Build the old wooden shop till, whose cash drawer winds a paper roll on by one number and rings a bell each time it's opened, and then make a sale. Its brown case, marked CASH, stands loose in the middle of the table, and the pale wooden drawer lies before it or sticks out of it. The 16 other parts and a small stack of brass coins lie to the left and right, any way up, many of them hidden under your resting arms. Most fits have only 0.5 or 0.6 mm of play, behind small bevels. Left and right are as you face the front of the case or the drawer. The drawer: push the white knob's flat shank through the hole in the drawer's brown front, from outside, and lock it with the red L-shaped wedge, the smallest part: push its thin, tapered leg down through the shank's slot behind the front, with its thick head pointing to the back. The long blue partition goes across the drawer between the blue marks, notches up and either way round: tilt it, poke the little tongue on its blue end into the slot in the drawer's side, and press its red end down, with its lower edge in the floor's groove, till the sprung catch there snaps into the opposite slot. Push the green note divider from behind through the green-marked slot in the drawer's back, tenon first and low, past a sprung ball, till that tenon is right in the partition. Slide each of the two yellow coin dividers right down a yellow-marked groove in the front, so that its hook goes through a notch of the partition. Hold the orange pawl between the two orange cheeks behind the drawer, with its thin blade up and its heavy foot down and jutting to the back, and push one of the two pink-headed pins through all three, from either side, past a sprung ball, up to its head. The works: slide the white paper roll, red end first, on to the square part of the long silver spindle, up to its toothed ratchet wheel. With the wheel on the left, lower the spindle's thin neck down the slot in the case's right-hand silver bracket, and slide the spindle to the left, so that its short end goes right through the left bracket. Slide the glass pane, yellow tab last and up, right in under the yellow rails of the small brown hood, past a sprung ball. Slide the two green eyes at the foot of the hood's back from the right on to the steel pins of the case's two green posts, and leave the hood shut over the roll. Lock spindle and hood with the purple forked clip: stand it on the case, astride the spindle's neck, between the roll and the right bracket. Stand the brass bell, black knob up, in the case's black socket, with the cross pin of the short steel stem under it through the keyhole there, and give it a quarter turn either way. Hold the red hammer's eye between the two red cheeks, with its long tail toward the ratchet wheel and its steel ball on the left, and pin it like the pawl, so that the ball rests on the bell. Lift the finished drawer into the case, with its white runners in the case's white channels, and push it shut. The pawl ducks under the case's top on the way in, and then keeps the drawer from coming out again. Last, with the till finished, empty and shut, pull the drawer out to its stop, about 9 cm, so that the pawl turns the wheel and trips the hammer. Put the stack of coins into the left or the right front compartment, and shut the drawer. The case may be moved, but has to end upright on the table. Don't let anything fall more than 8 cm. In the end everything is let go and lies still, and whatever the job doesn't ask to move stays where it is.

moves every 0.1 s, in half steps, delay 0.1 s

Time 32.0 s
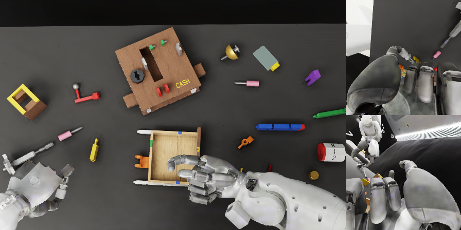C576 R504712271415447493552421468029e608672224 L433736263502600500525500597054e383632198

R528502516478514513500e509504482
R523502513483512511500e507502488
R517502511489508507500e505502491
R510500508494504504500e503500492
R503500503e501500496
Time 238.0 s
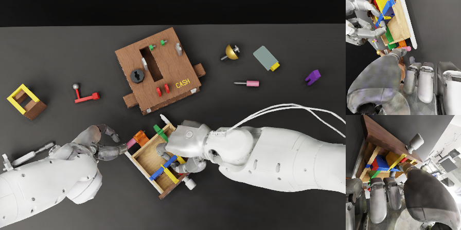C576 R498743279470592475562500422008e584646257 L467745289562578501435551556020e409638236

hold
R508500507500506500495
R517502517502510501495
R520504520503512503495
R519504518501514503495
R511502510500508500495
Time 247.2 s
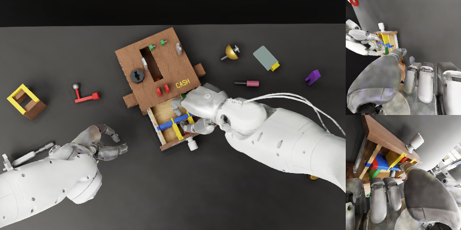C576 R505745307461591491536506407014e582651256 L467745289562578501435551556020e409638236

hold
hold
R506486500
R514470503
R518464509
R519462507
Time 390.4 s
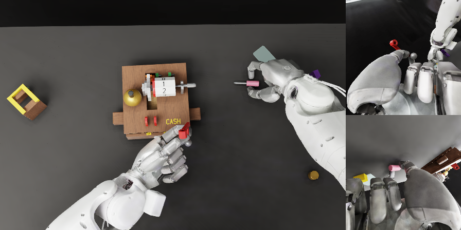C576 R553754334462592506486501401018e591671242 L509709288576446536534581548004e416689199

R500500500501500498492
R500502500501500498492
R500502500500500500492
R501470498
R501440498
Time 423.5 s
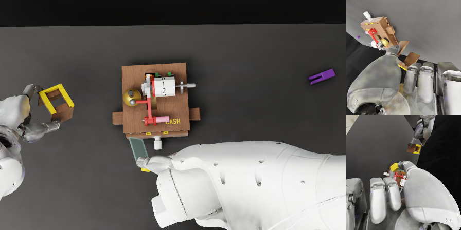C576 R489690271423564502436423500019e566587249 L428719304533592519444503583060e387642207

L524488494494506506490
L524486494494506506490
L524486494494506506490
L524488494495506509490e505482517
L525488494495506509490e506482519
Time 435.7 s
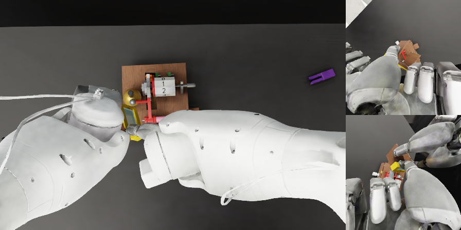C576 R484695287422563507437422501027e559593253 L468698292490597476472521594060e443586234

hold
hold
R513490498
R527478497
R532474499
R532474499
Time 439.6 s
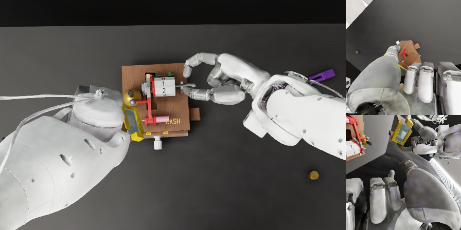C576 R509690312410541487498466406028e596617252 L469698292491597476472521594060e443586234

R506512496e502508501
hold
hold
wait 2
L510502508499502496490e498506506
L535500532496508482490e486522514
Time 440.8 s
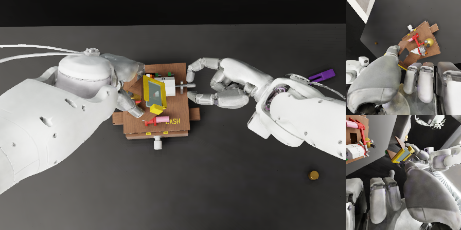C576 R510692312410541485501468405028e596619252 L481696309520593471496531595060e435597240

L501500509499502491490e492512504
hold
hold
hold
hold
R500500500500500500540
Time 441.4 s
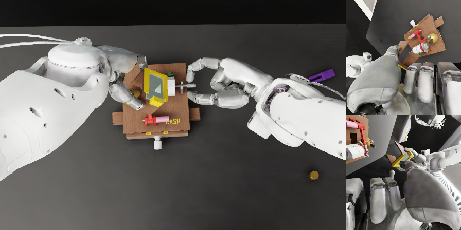C576 R510692312410541485501468405028e596619252 L481696310524592470498531595060e433600241

R500500500500500500540
R500500500500500500523
R500500500500500500508
hold
hold
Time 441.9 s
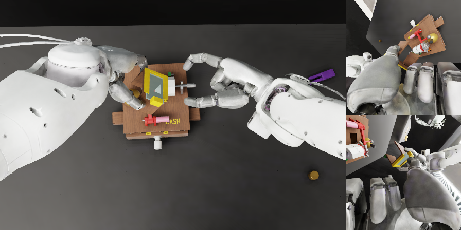C576 R510692312410541485501468405071e596619253 L481696310524592470498531595060e433600241

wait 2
R490506498
R480510497
R474512495
R484508498
R484508498e506522500
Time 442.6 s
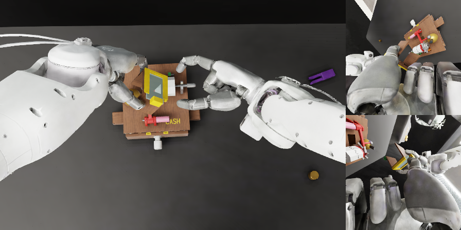C576 R506694311410541485501468405072e594621254 L481696310524592470498531595060e433600241

R480510497e504526501
R481514495
R484508498
R485508499
R485508499
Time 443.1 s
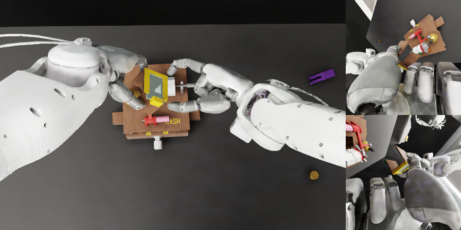C576 R501697310410541485501468405072e593625255 L481696310524592470498531595060e433600241

R486508497e500516500
R486506497e503516499
R494504500
R494504500
R490506498
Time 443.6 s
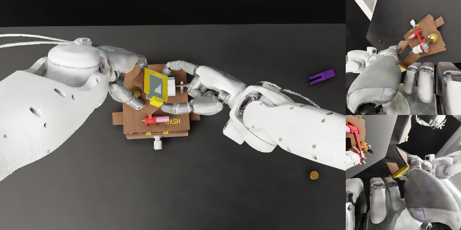C576 R498698310410541485501468405072e592627256 L481696310524592470498531595060e433600241

R490504498
R492504499
R492504499
R492504499
R496502501e505512498
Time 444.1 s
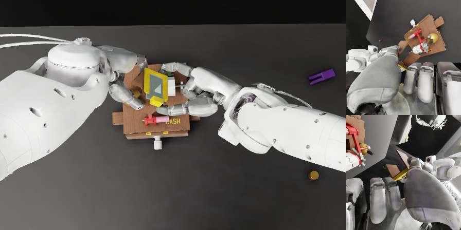C576 R496699309410541485501468405072e590628256 L481696310524592470498531595060e433600241

R496502501e505512498
R496504499
R494504498
R494504500
R494502500
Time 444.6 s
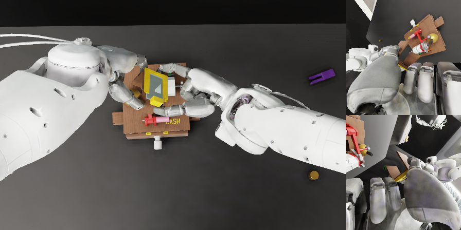C576 R495700309410541485501468405072e590630257 L481696310524592470498531595060e433600241

R494502500
R494504500
R494504500
R494502500
R496502499503502499460
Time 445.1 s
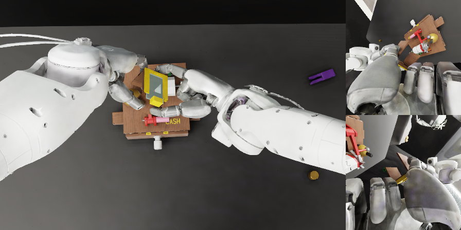C576 R493701309410541485501468405072e589631257 L481696310524592470498531595060e433600241

R498500499503502499460
R500500500500500500460
R500500500500498500460
R500500500500500500460
hold
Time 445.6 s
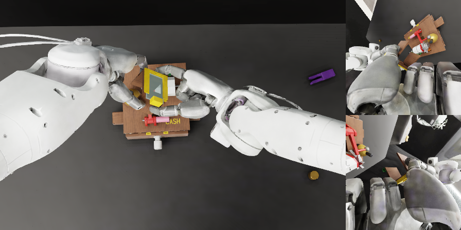C576 R492701309410541486500469405060e589631257 L481696310524592470498531595060e433600241

hold
hold
hold
L500500500500500500515
L500500500500500500515
L494476506500500500512
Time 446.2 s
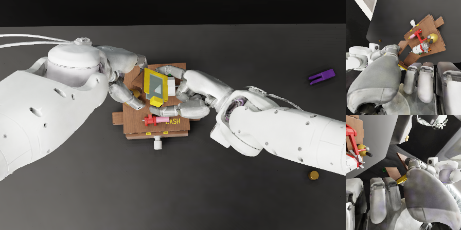C576 R492701309410541486500469405060e589631257 L481696310524592470498531595063e433600241

L488452515
L486442521
L485442518
L485442518
L485442518
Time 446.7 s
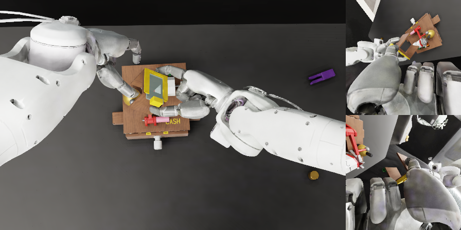C576 R492701309410541486500469405060e589631257 L477681315524592470498532595068e432596238

L492466510
L499492502
hold
hold
R501506503502498494490e497498501
R509522510508494484490e492498504
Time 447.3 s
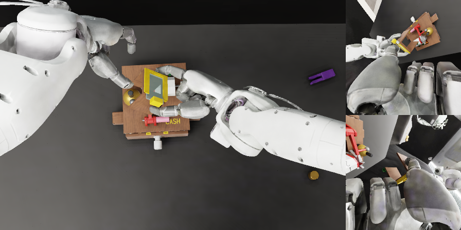C576 R493701309410542486500469405060e589631257 L476677316524592470498531595068e432594237

R519538519517490470490e487498506
R527548531523488459490e483498507
R536550543527488454490e480498508
R541546551528488453490e480498508
R543538552526492456490e480498508
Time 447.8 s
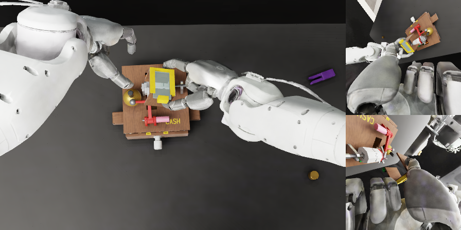C576 R500712317431572490502488401060e585631259 L476677316524592470498531595068e432594237

R537526545523496466490e485498505
R523512530514496478490e490500503
R509504510505498491490e497500501
hold
hold
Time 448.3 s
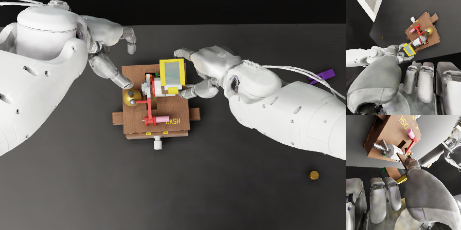C576 R506717325449586499505502400060e582630260 L476677316524592470498531595068e432594237

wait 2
R499502502
R499506502
R498508499
R496506499
R496506499
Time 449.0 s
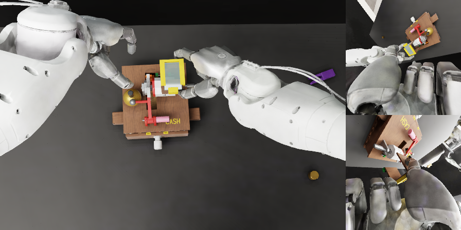C576 R506718325449586499505502400060e582631260 L476677316524592470498531595068e432594237

R498508499
R498508499
R498508499
R498506499
R498506499
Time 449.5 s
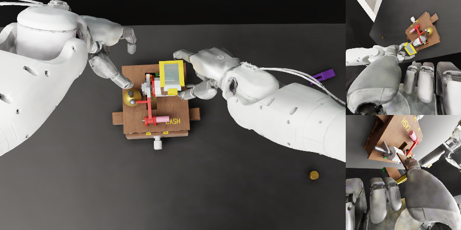C576 R506720325449586499505502400060e581632260 L476677316524592470498531595068e432594237

R497508501
R496508499
R496506499
R498508499
R498508499
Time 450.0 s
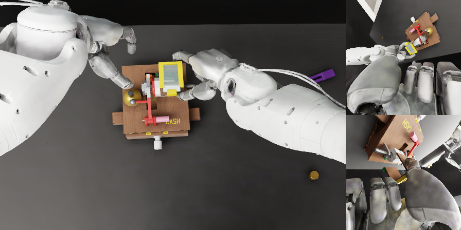C576 R505722325449586499505502400060e580634260 L476677316524592470498531595068e432594237

R498506499
R497506501
R496508501
R496508499
R498506499
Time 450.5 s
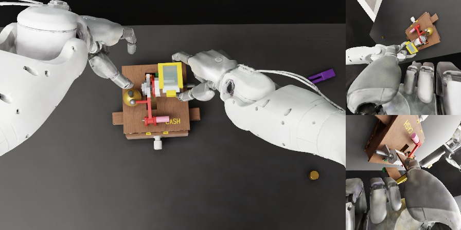C576 R505724325449586499505502400060e579635261 L476677316524592470498531595068e432594237

R498506499
R496508499
R496508499
R498508499
R498506499
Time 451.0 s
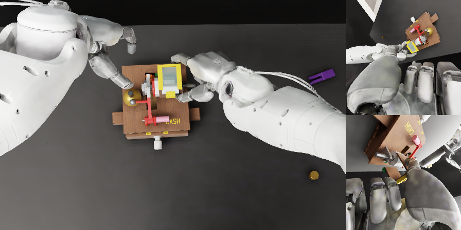C576 R505725325449586499505502400060e578636261 L476677316524592470498531595068e432594237

R498506499
R497508501
R496508499
R496506499
R498506499
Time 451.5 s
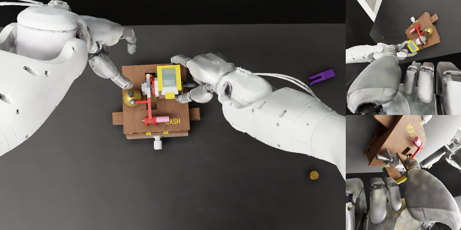C576 R504727325449586499505502400060e578638261 L476677316524592470498531595068e432594237

R498508499
R497508501
R496506499
R496506499
R498508499
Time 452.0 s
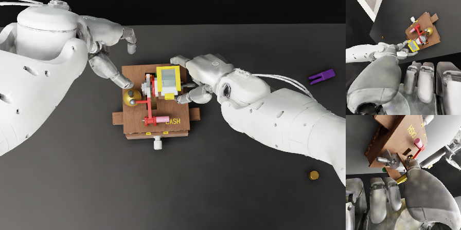C576 R504729325450586499505502400060e577639261 L476677316524592470498531595068e432594237

R498508499
R498508499
R498506499
R497506501
R496508501
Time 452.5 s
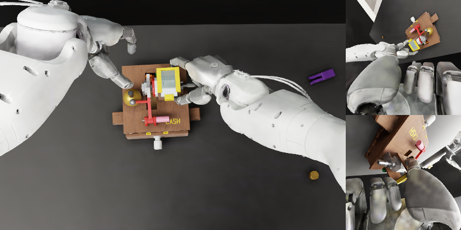C576 R504731325450586499505502400060e576641261 L476677316524592470498531595068e432594237

R496508499
R498506499
R500506500
R498508499
R498508499
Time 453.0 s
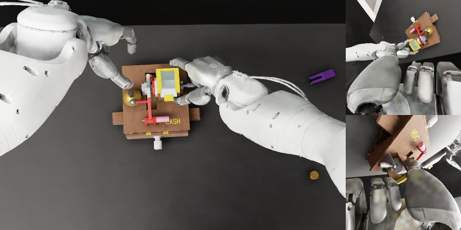C576 R504733325450586499505502400060e575642261 L476677316524592470498531595068e432594237

R496506499
R496506499
R496506501
R494506500
R492504497
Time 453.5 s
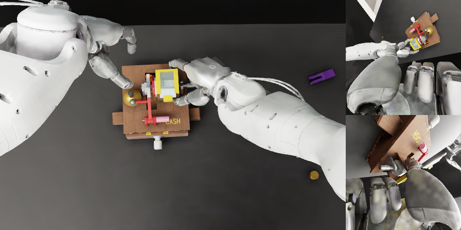C576 R503734325449586499505502400060e574644261 L476677316524592470498531595069e432594237

R492500497
R500500500
R500500500
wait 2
R496500499
R492500497
R494500498
R500500500
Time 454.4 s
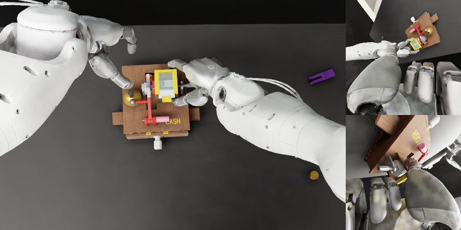C576 R502735325449586499505502400060e573644261 L476677316524592470498531595069e432594237

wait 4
R498500499
R496500499
R496500501
R494500500
R494500500
R494500500
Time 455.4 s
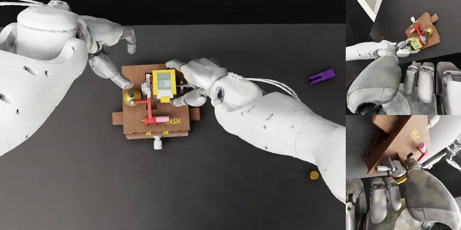C576 R501735325449586499505502400060e573644261 L476677316524592470498531595069e432594237

R496500501
hold
hold
R500500500
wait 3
R500500500500500500515
R500500500500500500515
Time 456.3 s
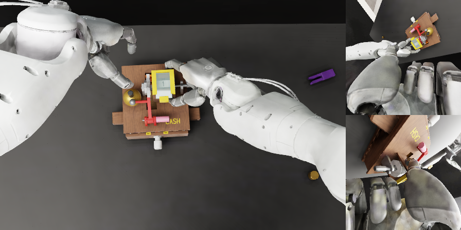C576 R501735325449586499505502400060e572644261 L476677316524592470498531595069e432594237

R500500500500500500512
hold
hold
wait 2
R508486501
R516470502
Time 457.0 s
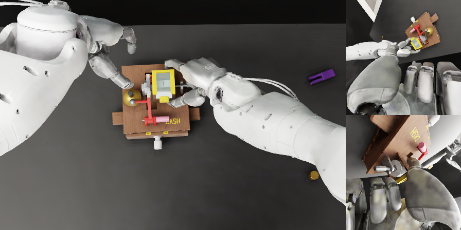C576 R501734325449586499505502400069e573644261 L476677316524592470498531595069e432594237

R522464504
R523464502
R515480501
R506496502
hold
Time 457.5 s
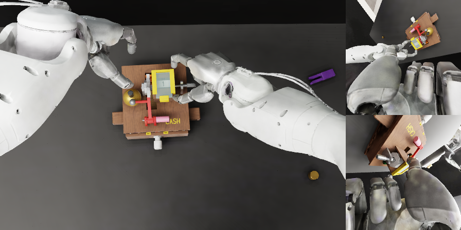C576 R505727325449586499505502400069e578637261 L476677316524592470498531595069e432594237

hold
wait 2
R501476498500500500484
R501450498500500500484
R503430503500500500472
R501422503500500500479
